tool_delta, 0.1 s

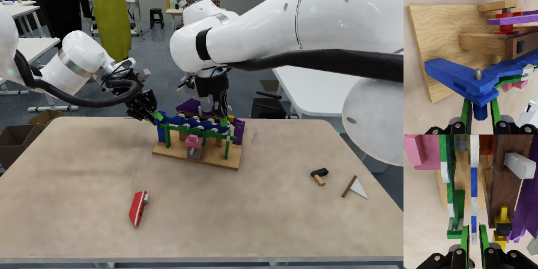R 84 409 612, 26 96 -6, 23 0 97, 16. L -145 428 642, 69 70 -17, 68 -71 -16, 26. Camera 557, 1 61 80, 100 -2 0

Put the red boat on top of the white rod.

R500500474500500500501 L498500473501500500499
